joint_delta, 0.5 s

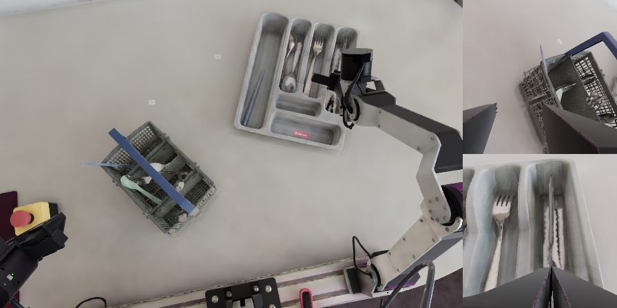R joints -2 114 63 3 14 21, 482 -358 68, 63 -29 -72, -45 -89 -4, 2. L joints 25 49 48 -56 26 0, 229 308 219, 64 -18 -75, 15 -92 35, 39. Camera 147 -1 762, 26 -5 -96, -19 -98 0

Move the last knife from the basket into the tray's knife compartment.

R498532494549513482498 L500500500500500500502
